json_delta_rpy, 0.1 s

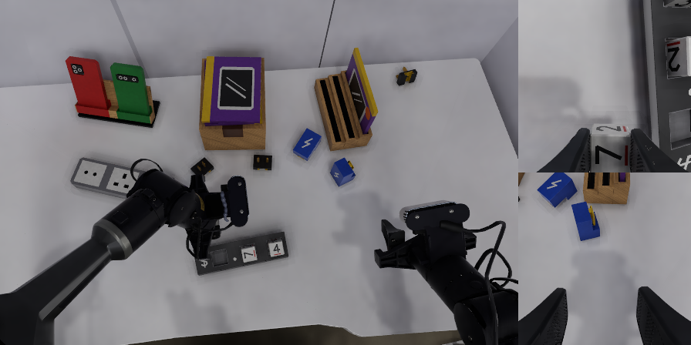R 248 -275 164, 69 8 -72, 12 -99 0, 47. L 299 35 64, 8 -21 -97, -100 -3 -7, 25. Camera 100 -34 799, 37 -3 -93, -7 -100 0

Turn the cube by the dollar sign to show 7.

{"right": {"grip": 0.48}, "left": {"position": {"x": -20.8, "y": -2.8, "z": 3.5}, "rotation": {"roll": 0.1, "pitch": -4.4, "yaw": 1.1}, "grip": 0.14}}
